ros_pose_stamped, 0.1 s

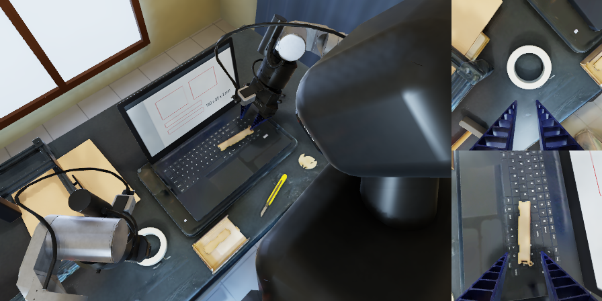R 385 -229 97, 10 49 -87, 98 -19 1, 49. L 329 255 113, 11 -13 -99, -78 -63 0, 29. Camera 71 207 845, 34 -37 -87, -73 -68 0
right_pose: {position: {x: 0.3845, y: -0.2286, z: 0.0975}, orientation: {x: -0.743, y: -0.617, z: -0.200, w: 0.163}}
right_gripper: {position: 0.0489}
left_pose: {position: {x: 0.3290, y: 0.2552, z: 0.1127}, orientation: {x: 0.899, y: -0.429, z: 0.076, w: 0.035}}
left_gripper: {position: 0.0294}

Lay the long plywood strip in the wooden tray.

right_pose: {position: {x: 0.3860, y: -0.2140, z: 0.0811}, orientation: {x: -0.743, y: -0.617, z: -0.200, w: 0.163}}
right_gripper: {position: 0.0503}
left_pose: {position: {x: 0.3292, y: 0.2553, z: 0.1128}, orientation: {x: 0.899, y: -0.429, z: 0.076, w: 0.035}}
left_gripper: {position: 0.0304}
